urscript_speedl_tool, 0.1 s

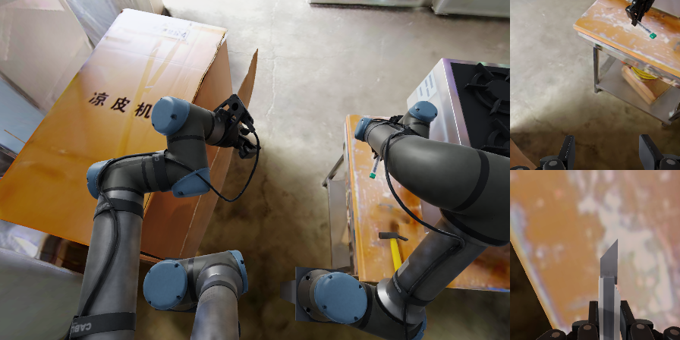R 540 974 500, 0 100 -1, 91 0 -42, 20. L 1 660 390, 54 79 29, 48 0 -88, 60. Camera 1052, 1 91 41, 100 -2 0

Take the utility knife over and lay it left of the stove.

speedl(in_tool([0.014, 0.021, 0.133, 0.01, -0.03, 0.03]), a=5) # right
rq_move(254) # right
speedl(in_tool([0.000, 0.000, 0.000, 0.00, 0.00, 0.00]), a=5) # left
rq_move(79) # left
